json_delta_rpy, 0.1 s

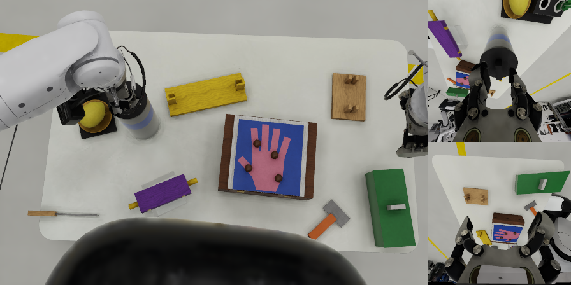R 415 -400 242, 2 -14 -99, -99 -10 0, 123. L 432 206 248, 1 0 -100, 90 43 1, 40. Camera 170 -9 1092, 20 2 -98, 8 -100 0

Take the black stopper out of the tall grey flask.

{"left": {"position": {"x": 0.4, "y": 0.2, "z": -2.0}, "grip": 0.28}}
